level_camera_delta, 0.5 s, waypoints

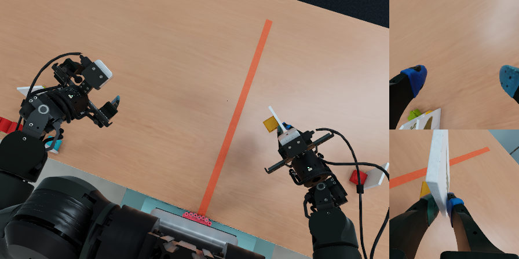R 210 788 233, -30 40 86, 82 -35 45, 5. L -209 729 318, 32 72 62, 66 30 -69, 79. Camera 915, 0 96 28, 100 0 0

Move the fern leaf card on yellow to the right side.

R587528479485548526495 L387520503464445490500
